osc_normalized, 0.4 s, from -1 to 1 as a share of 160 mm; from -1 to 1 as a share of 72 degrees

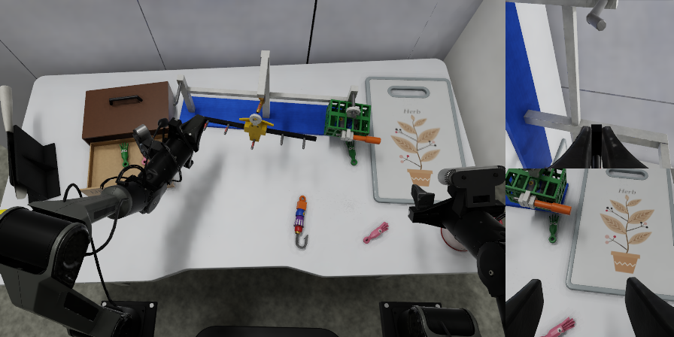R 224 -304 224, 74 5 -67, 7 -100 0, 59. L 415 148 157, 88 -43 -18, 20 0 98, 7. Camera 3 -5 844, 40 4 -92, 0 -100 -4

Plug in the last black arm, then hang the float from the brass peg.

[0.000, 0.000, 0.000, 0.000, 0.000, 0.000, -0.19, 0.006, -0.008, 0.012, 0.002, -0.001, 0.000, 1.00]
